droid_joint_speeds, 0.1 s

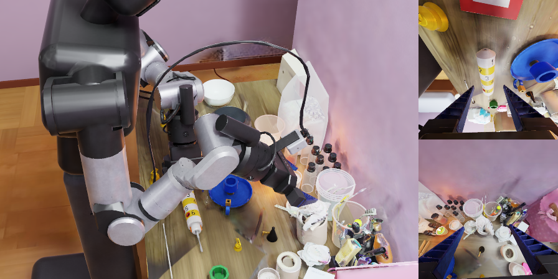R joints -11 -8 -7 -138 -15 87 -93, 440 -217 238, 80 14 -58, 17 -99 0, 103. L joints -27 24 -56 -123 32 88 -79, 185 -44 65, 2 -31 -95, 100 7 0, 70. Camera 104 -983 1110, 11 73 -67, 99 -14 0

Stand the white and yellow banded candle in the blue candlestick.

[0.00, 0.00, 0.00, 0.00, 0.00, 0.00, 0.00, 0.00, 0.05, -0.03, -0.09, 0.22, -0.10, -0.24, 0.05, 0.32]
